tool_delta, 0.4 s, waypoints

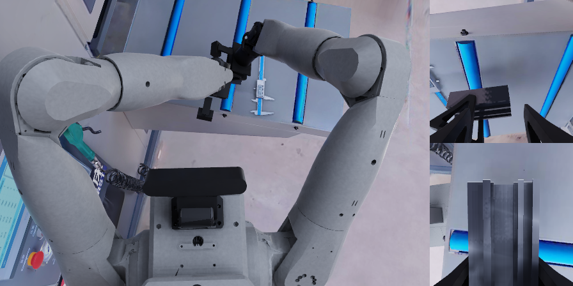R 60 1075 582, -42 91 -5, 8 9 99, 52. L 0 989 483, -4 96 29, -98 -10 18, 51. Camera 1170, 1 95 30, 100 -1 0

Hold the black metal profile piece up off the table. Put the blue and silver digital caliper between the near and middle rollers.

R546501536494497497459 L523526471495498503501
